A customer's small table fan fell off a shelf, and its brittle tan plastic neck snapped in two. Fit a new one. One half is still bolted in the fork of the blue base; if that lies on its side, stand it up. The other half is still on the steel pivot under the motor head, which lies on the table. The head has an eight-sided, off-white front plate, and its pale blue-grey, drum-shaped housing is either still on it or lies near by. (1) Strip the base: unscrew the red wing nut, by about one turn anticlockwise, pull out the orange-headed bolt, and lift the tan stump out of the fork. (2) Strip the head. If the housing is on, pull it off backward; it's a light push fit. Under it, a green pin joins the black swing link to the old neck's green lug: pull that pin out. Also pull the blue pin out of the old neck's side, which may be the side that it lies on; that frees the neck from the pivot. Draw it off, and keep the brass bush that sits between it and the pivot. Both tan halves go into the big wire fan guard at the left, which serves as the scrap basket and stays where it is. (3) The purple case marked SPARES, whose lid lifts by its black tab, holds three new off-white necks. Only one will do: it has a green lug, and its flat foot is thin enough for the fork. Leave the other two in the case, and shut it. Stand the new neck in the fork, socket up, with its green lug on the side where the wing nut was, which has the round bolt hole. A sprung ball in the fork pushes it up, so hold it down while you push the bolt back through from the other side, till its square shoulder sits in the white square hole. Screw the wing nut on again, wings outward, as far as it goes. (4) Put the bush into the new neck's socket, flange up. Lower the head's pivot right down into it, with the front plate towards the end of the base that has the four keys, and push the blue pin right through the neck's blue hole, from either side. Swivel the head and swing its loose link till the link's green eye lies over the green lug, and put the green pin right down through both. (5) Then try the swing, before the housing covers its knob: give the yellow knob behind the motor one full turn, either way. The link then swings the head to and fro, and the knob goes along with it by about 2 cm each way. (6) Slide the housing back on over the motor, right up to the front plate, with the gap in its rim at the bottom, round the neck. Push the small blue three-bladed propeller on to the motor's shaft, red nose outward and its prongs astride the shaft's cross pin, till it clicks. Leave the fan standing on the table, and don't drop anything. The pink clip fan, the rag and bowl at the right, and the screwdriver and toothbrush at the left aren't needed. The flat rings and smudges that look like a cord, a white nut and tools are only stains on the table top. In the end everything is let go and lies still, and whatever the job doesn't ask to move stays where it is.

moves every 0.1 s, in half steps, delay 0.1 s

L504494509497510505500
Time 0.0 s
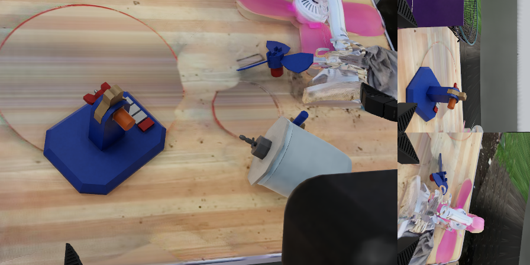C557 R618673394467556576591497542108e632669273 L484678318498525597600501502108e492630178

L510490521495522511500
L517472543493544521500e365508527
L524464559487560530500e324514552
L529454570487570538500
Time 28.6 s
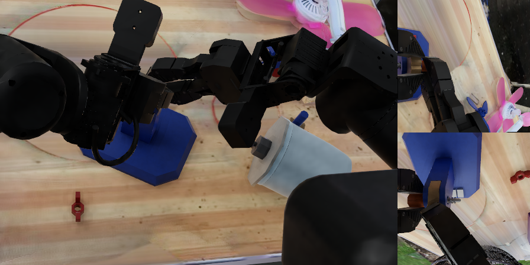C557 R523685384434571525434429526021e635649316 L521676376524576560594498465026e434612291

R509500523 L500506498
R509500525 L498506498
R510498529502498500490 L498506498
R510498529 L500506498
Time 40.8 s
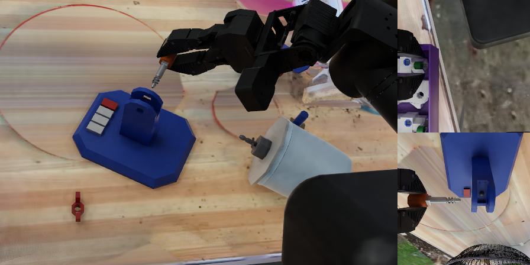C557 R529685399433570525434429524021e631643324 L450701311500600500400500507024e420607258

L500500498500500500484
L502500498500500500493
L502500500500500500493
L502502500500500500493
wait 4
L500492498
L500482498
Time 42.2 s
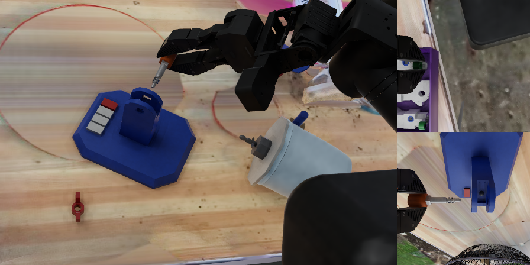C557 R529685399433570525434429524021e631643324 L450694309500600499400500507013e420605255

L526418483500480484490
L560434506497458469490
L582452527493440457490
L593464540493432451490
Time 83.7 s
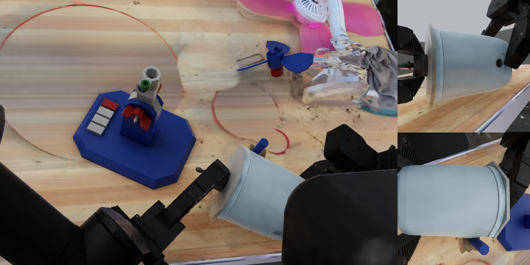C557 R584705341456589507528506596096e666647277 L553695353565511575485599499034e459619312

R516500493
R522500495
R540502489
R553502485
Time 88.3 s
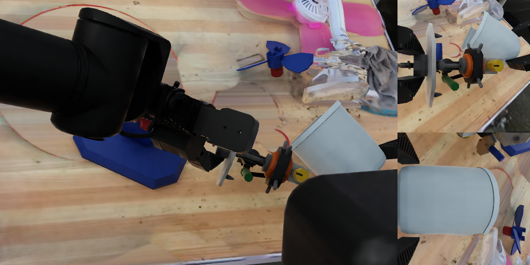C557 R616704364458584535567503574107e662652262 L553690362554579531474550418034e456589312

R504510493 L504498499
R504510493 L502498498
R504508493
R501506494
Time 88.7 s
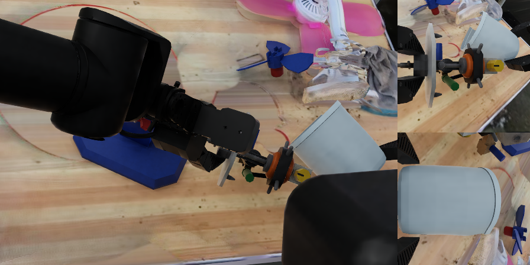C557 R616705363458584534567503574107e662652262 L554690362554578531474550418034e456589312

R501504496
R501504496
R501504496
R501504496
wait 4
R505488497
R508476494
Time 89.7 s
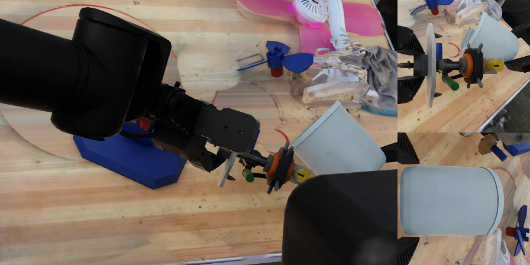C557 R616705363459585534568504574107e662652262 L554690362554578530474550418034e456589312

R516450491
R522430485
R485414478523484497500
R441408470542470495500
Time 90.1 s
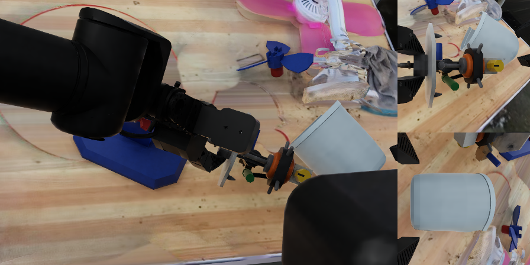C557 R618695360458584535566502575107e664649259 L554690362554578530474550418034e456589312

R420434457544464496492
R425454460544466496492
R446482465529476498472
R467498474516486500475
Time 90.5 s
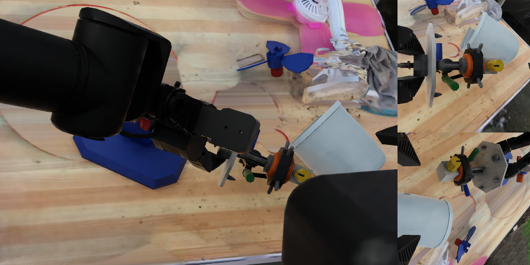C557 R604681354450572549547475585100e663645242 L554690362554578530474550418034e456589312

R475500484515488499461
R473500484515488499472
R462508479521484499474
R448514476527478498486
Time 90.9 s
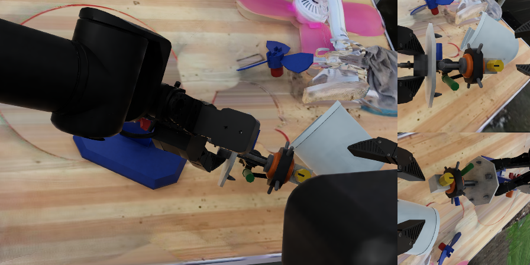C557 R597680351446565553538463585061e661641234 L554690362554578530474550418034e456589312

R455520473521480499492
R466518478516484500500
R482510488509492498500
R495508493
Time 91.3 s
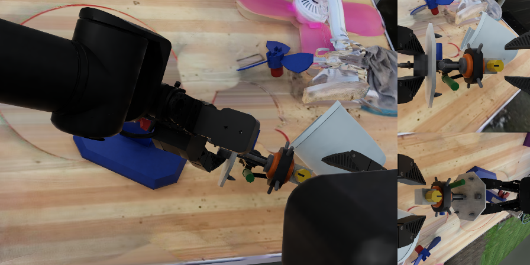C557 R589683347440558556527450582050e661638229 L554690362554578530474550418034e456589312

hold
hold
hold
R483512512
R468524525500498502500
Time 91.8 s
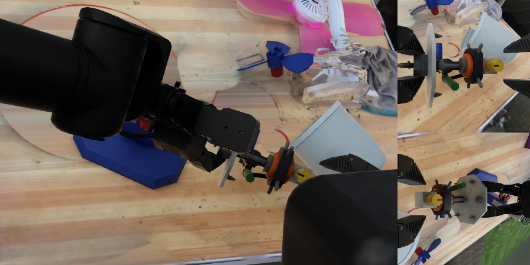C557 R589684347440558555527449582050e661638230 L554690362554578530474550418034e456589312

R465526529
R469522528
R482512516502500500467
R492504508502500500467
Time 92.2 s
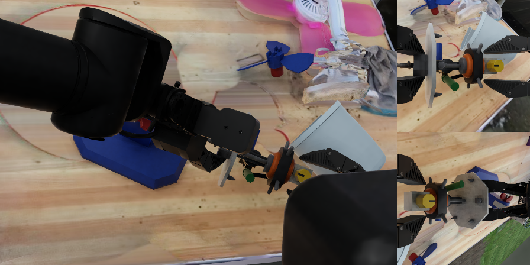C557 R583689352440558555527450582047e662643237 L554690362554578530474550418034e456589312

R500500502500500500474
R496498501500500500489 L504498499
R498498502500500500488 L504498499
R496498499500498500488 L504498499
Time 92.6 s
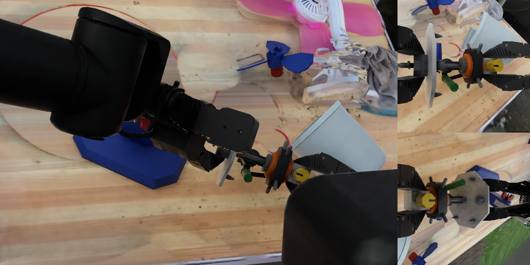C557 R583689352440558555527450582030e661644238 L553690362554579531474550418034e456589312

R498498500 L504498499
L504498499
R496498499
R496498499
R498498502
R496498501
R496498499
R496498499
R496498499
R496498499
R496498499
R496498499
R496498499
R496498499 L502500498500500500519
R496498499 L502500498500500500519
R496496499 L498502500500500502516
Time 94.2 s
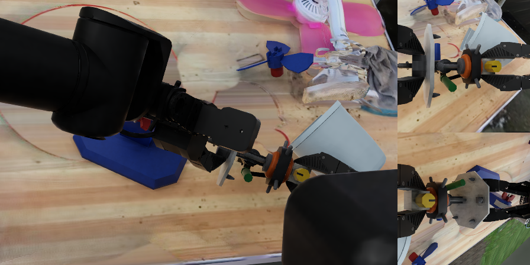C557 R583690352440558555526450582030e662644238 L554689362554578531474550418040e456589312

R496494501 L495506497500500502507
R498494502 L495508495
R498494502 L495508495
R498494502 L493508494
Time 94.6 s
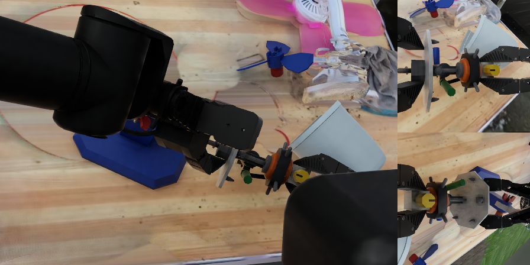C557 R583690352440559554526450583030e662644238 L555688363554578531474551418051e456588311

R496494501 L493508494
R496492501 L485500493
R496494501 L478490489
R498494502 L459470482
R498494502 L441458480
R496494499490504506490 L439458478499490496500
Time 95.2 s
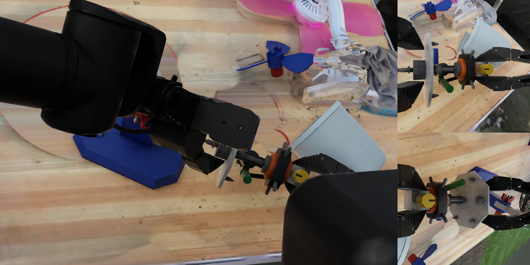C557 R583690352440558554526450583030e661644238 L552682360556577530474551418051e451586308

R495494495479510510490 L447464471499484487500
R492486498477512511490 L471492456500466465500
R490484498477512511490 L494512447502450447500
R490484498476512513490 L503536425495448439500
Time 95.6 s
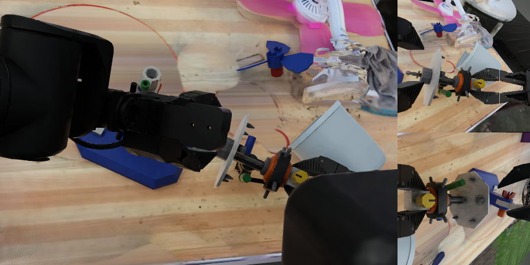C557 R582690350440563549534465587030e659647239 L546673356564563544500557418051e439588296

R489484495475512513490 L507536424496448437500
R490484498475512513490 L506540428493448439500
R490484500476510513490 L509544426493452441500
R490486498479510512490 L517546444495452441491
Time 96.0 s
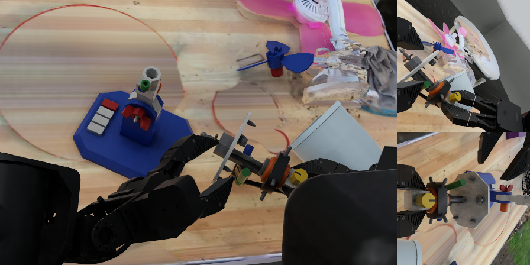C557 R580689348438567540544487589030e655653243 L549673345565530570555546430051e433612288

R492486498479512510490 L525552463495452441491
R493486503488506508490 L536554486496456446477
R495488505 L540556503497458450481
R501494504 L531546507498468465480
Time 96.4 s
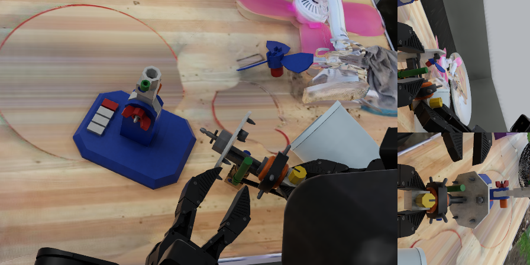C557 R579688347436568536549500587030e652657248 L554678342544505589589513455037e446640289

R502498502 L522538503499480479488e560580462
L508526500499490494493e524542468
L501520494
L499514494
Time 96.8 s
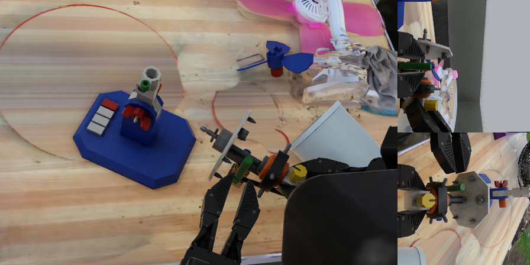C557 R579687347436568536549500587030e652657248 L558682343532499595595498468021e458654285

L499514494
L502514492
L502514492
L500514492
L500514492
L500514492
L500514492
L500514492
L499510494
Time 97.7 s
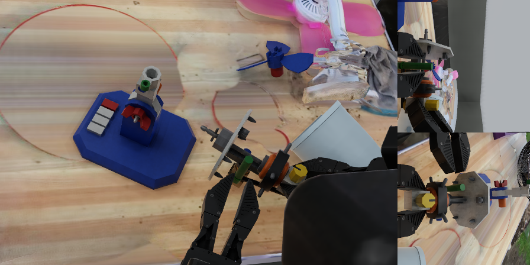C557 R579687347436568536549500587030e652657248 L558682343532499595595499468021e458655285

L500506498
L500504498
L500504498
L500504498
L500504498
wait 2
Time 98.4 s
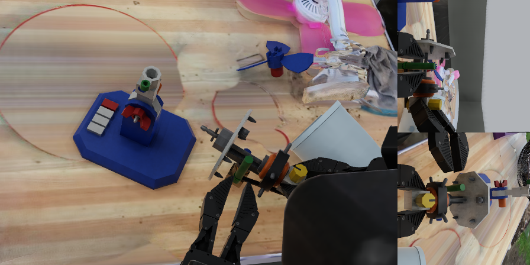C557 R579687347436568536549500587030e652657248 L558683343532500595595500468021e458655285

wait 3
L508500520
L513502540
L516496549
L512494546
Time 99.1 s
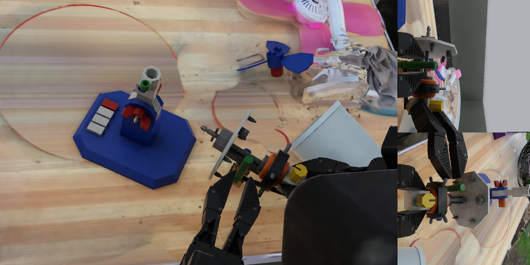C557 R579687347436568536549500587030e652657248 L559684347533501594594500467021e459655286

L508494527502500500484e505504497
L504492511502500500484e498506491
L498498502500498500489
L500498502500500500493
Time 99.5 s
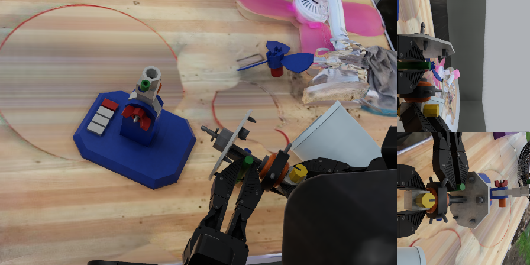C557 R579687347436568536549500587030e652657248 L561684351533500594594501467013e460655287

L500498500500500498493
L500498500500500498493
hold
hold
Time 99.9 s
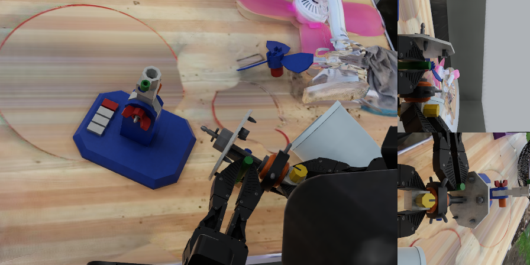C557 R579687347436568536549500587030e652657248 L561684351533499594594501467013e460655286

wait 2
L500488502
L502480500
L502472500
L502472500
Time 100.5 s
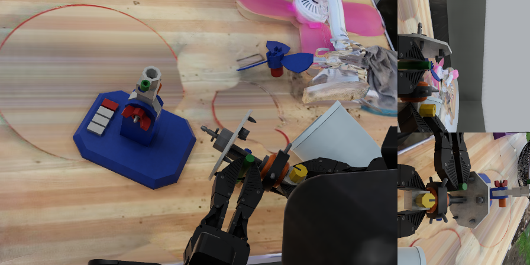C557 R579687347436568536549500587030e652657248 L561682351533500594594501467013e460655287

L502466498
R502506498 L504462499e489496495
R504508499 L506466499e493500494
R506508499 L506472499
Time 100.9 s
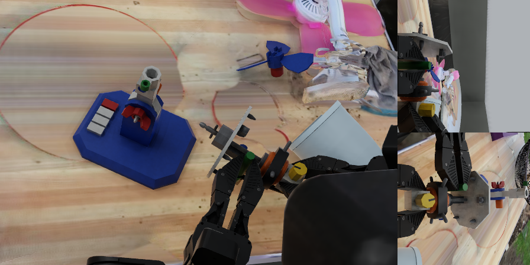C557 R578686348435567536548499588030e652657248 L560680351532502595595502468013e458654287

R506508499 L504478493
R506508499 L499478485
R506508501 L495478468
R509508504 L490480453
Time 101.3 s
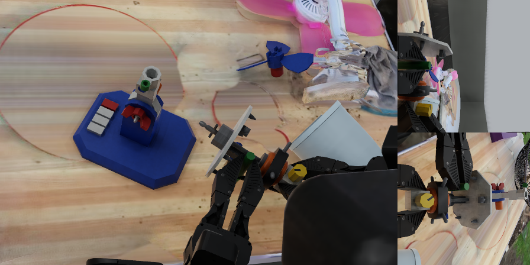C557 R577686347434567535547501588030e652657248 L560679350532501595595502468013e456653285

R516508510501506496490 L476490441491506504490e453486465
R519506515501506494490 L463504436479510512490e428466457
R497498497 L423528441456514529490
R494494499 L407534442442520540490
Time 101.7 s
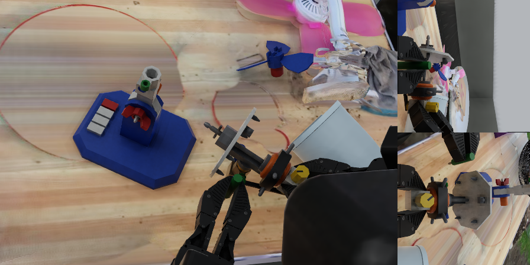C557 R580688348437568536550500587030e652657248 L553680339536515592593505463013e446647278

R494494501502492500490 L393524457439522543490
R490494500502486500490 L395522468439524543490
R489496502502476500490 L391518494443524544490
R487498503502468500490 L390518514447524545490
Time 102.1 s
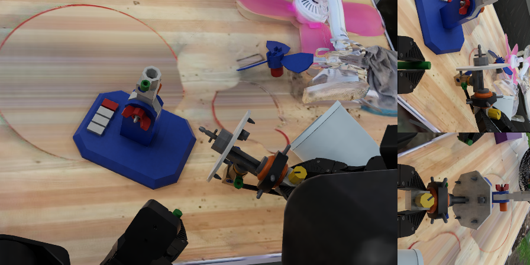C557 R578688347434568531543501590030e654656251 L531692328536568564582509444013e426622271

R487498505502458500490 L388520540449522546490
R483500504502450498490 L385526556449522546490
R483500504502446498490 L387530571449520544490
R483500504502444498490 L389534573447518543490
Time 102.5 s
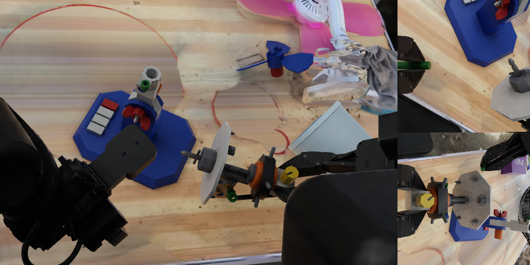C557 R575688346427568509513500599030e661652264 L509700331518596523567505426013e429607283

R482500506500444500490 L426542555467510529490e572468597
R480500506500446500490 L460550532486502517490e545490553
R480498508502446500490 L479542501492502508490
R480496508502444500490 L492522500
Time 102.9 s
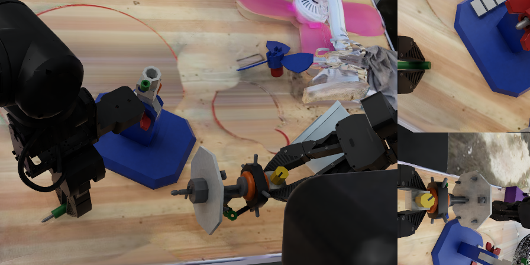C557 R571689345430568480473501596030e662649283 L497708339501600502561501421013e441602300

R479498510502446500490 L498508500498500500518
R477496509502448500490e457484597 L500504500500500500518
R478496507502456500490e464478586 L500504498500500500515
R486494507502462500490 L500502498500500500507
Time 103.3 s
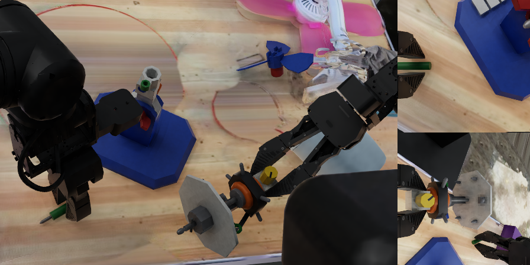C557 R568690345442568455439501579030e655648300 L496710340501600501561500421025e441602301

R488496506500472502490
R487496503500482502490
R493496503500492500490e499480524
R496496501e509478516
